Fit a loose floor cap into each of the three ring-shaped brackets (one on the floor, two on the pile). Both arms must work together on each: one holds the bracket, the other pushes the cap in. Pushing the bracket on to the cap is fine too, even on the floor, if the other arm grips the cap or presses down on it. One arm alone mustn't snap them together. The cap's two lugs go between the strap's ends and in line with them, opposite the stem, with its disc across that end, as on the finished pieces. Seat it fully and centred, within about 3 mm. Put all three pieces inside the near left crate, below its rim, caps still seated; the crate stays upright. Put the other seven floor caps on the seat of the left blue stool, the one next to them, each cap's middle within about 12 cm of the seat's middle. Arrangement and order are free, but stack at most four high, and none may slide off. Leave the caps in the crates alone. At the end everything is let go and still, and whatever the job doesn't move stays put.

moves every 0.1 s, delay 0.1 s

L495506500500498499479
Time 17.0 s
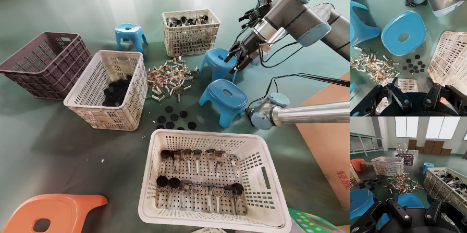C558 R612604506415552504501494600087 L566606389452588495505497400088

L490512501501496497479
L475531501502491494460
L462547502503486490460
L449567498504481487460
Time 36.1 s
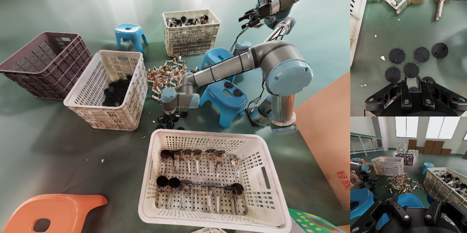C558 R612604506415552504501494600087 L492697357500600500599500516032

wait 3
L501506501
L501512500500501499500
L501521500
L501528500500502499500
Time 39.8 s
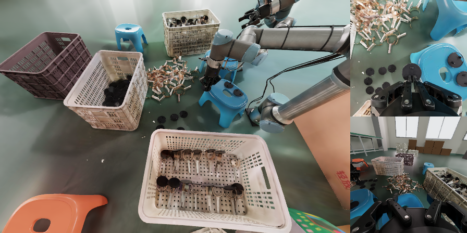C558 R612604506415552504501494600087 L556648396500600500599500514009

L607521496
L587525493
L569526492
L546523494
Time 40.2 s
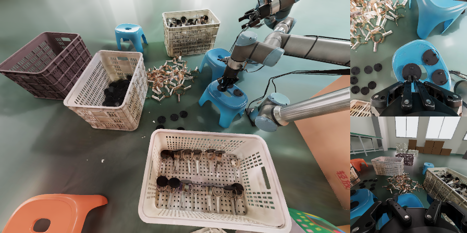C558 R612604506415552504501494600087 L581652396500600500599500514009

L529521496
L516515497500500500523
L509510498500500500523
L504506499500500500523
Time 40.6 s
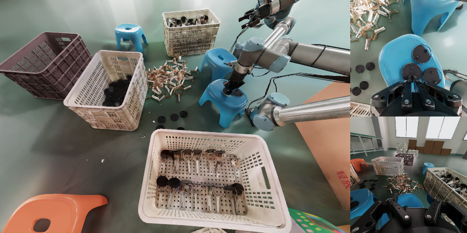C558 R612604506415552504501494600087 L590657395500600500599500514009

L502503500500500500523
L501501500500500500519
L501500501500500500505
L500500501
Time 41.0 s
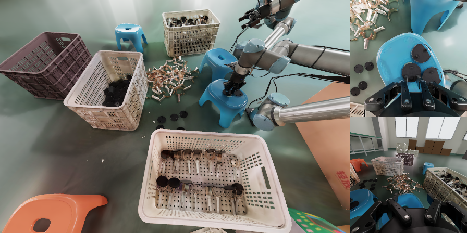C558 R612604506415552504501494600087 L591658395500600500599500514032

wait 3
L499492500
L499485499
L484472497500506500500
L470461495500512500500
L444465491500521500500
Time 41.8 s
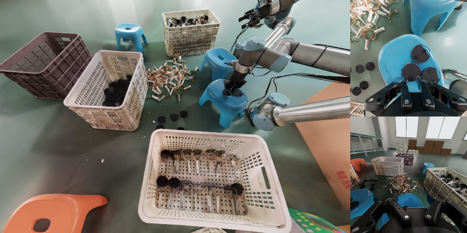C558 R612604506415552504501494600087 L590655395500600500599500513032

L423473488500529500500
L406488485500535500500
L396501483500538501500
L391513482500540501500
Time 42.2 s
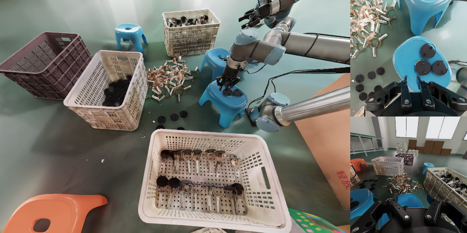C558 R612604506415552504501494600087 L574648393501600500600499491032

L390522481500540501500
L391533481500540500500
L394542481500539500500
L401555482500536500500
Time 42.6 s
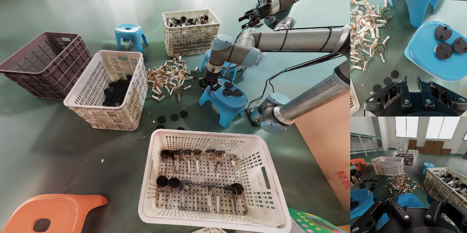C558 R612604506415552504501494600087 L548652389500600500591500459032

L407565483500534500500
L421579485500529500500
L433589487500525500500
L451595490500518500500
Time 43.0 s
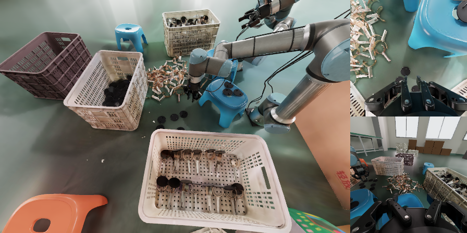C558 R612604506415552504501494600087 L525667385500600500575500434032

L465596492500513500500
L478581495500508500500
L489566496500505500500
L495544497
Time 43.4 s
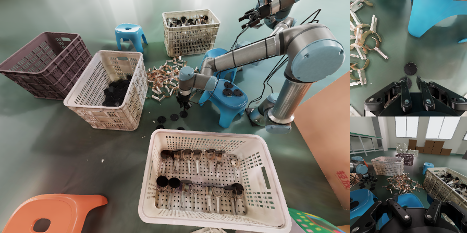C558 R612604506415552504501494600087 L515689383500600500567500425032

L498527498
L499515498
L500507498
L500503498
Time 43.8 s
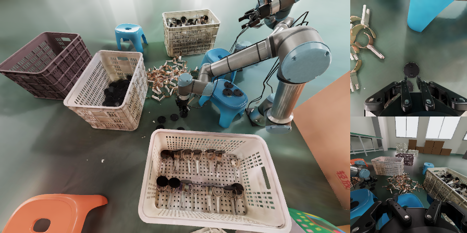C558 R612604506415552504501494600087 L514697383500600500565500424032

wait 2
L500498500
L500497500
L500497501
L499497501
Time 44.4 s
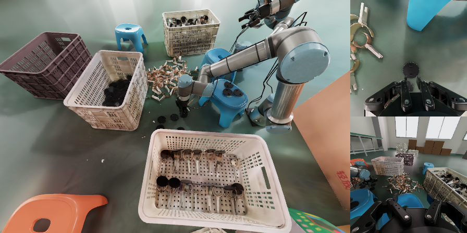C558 R612604506415552504501494600087 L514698383500600500565500424032

L499497501
hold
hold
hold
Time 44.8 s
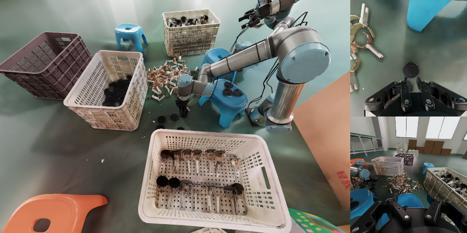C558 R612604506415552504501494600087 L514697383500600500565500424032

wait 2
L500507500
L500513500
L500521499
L501528499500499499500
L501528499
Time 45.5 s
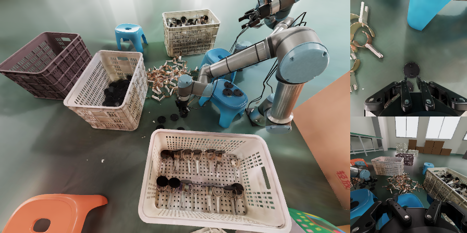C558 R612604506415552504501494600087 L514699383500600500565500424032

L501526499
L501520499500499500495
L501516499500499500495
L501510499500499500469
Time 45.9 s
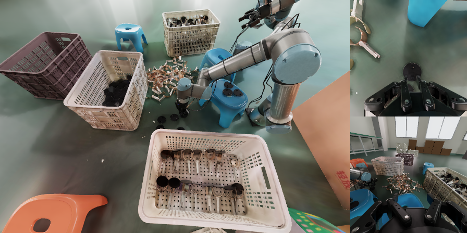C558 R612604506415552504501494600087 L514705383500600500566500425032

L501506499500500500469
L501503499499500499471
L501502499499500499474
L501502498499500499481
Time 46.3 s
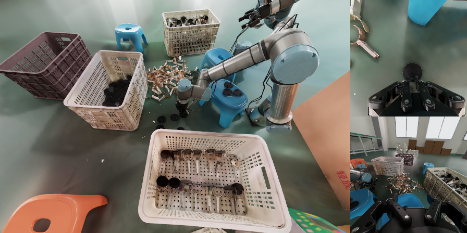C558 R612604506415552504501494600087 L514706383500600500566501425014

L501502499500500500492
L501502499500500500492
L501502499500500500492
L501502499
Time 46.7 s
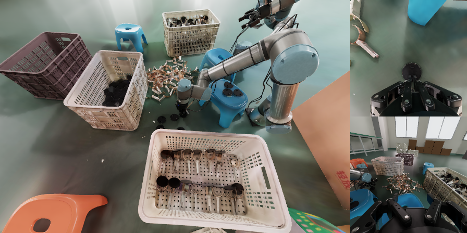C558 R612604506415552504501494600087 L514706383500600500566500425009

L501502499
L501493499
L501484499
L502459499
L501434500
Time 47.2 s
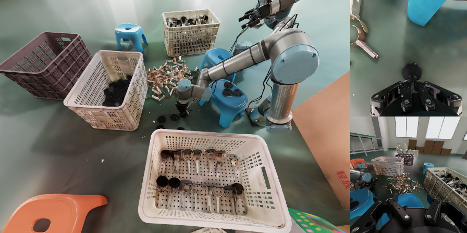C558 R612604506415552504501494600087 L514705383500600500566500425009

L505411503
L509395505
L517387509
L525383513
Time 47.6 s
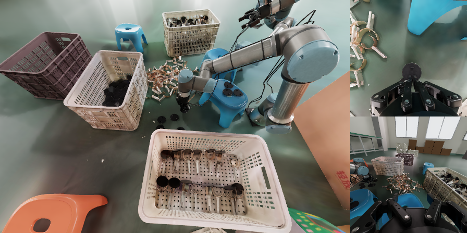C558 R612604506415552504501494600087 L515687383500600500566500425009

L539388520
L551394526
L569414535
L582432542
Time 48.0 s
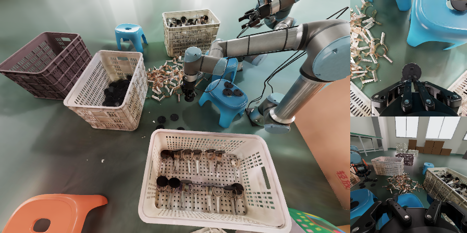C558 R612604506415552504501494600087 L523660388500600500566500425009

L594457547
L602477551
L605493552
L607503553
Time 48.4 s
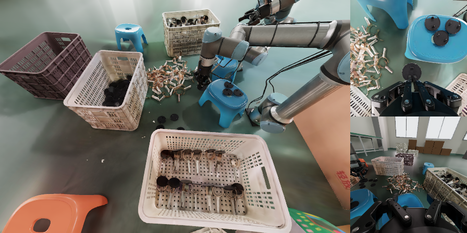C558 R612604506415552504501494600087 L544647399500600500566500425009

L594511546
L582516540
L557522527
L536527516
